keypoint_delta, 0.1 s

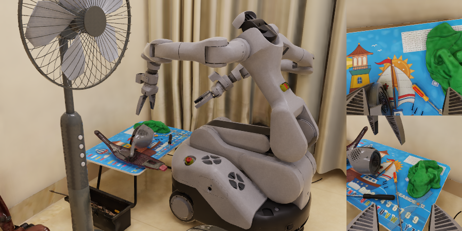R 141 678 2062, -79 61 -1, -1 0 100, 80. L -162 699 2000, -19 97 14, 59 0 81, 118. Camera 875, 0 34 94, 100 0 0

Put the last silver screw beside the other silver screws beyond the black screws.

R500500500500500495500501504 L499499500501499505496499498
